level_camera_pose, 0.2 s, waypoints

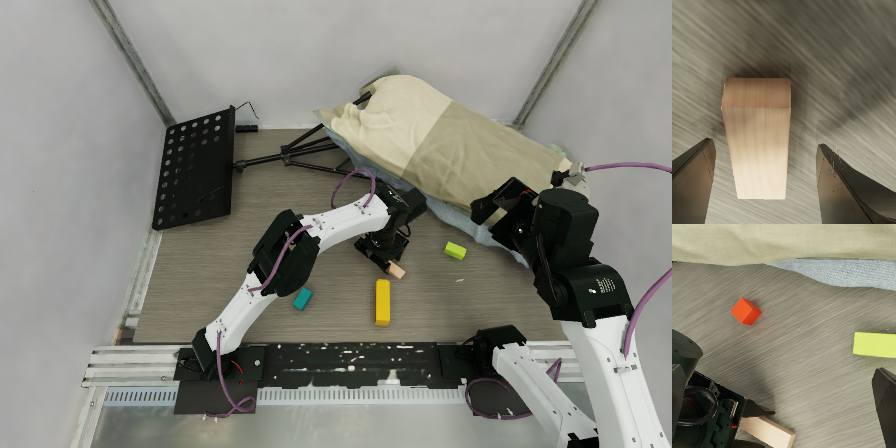R 292 582 347, 6 47 88, 83 46 -30, 87. L 117 833 351, 0 100 0, 66 0 75, 48. Camera 854, -3 87 49, 100 3 0
R573645337506547588583546470087 L529708338500600500566500575048

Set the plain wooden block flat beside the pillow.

L529710337500600500567500574047
